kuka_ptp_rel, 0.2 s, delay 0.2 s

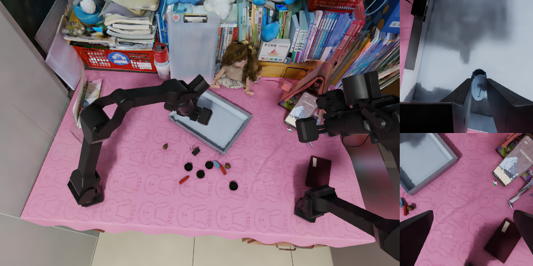R joints -47 55 78 -82 0 0, 183 -322 282, 47 16 -87, 31 -95 -1, 86. L joints 20 122 93 -43 -8 -24, 347 54 59, 32 -13 -94, -36 -93 0, 12. Camera -183 -1 830, 50 1 -87, 6 -100 2

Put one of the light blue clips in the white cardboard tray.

L: PTP_REL {A1 -0.08, A2 0.69, A3 -1.41, A4 2.11, A5 -0.03, A6 -0.08}
L: GRIP(0.0)
